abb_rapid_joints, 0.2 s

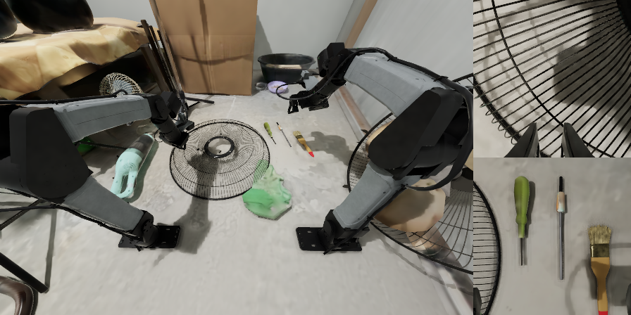R joints 3 105 105 -59 -5 -8, 456 -269 224, 51 11 -86, 22 -98 0, 98. L joints -11 94 73 -55 -3 12, 340 255 114, 24 1 -97, -37 -92 -11, 18. Camera -69 -3 548, 62 2 -78, 1 -100 -1
T_ROB_R: MoveAbsJ [2.9,105.2,105.1,-59.1,-5.1,-7.9], vmax, fine, tool0;
T_ROB_R: g_MoveTo 97.8;
T_ROB_L: MoveAbsJ [-10.7,93.6,72.6,-55.3,-3.4,12.2], vmax, fine, tool0;
T_ROB_L: g_MoveTo 17.7;

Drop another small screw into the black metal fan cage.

T_ROB_R: g_MoveTo 98.2;
T_ROB_L: MoveAbsJ [-4.7,86.5,68.6,-54.8,0.0,20.1], vmax, fine, tool0;
T_ROB_L: g_MoveTo 18.2;
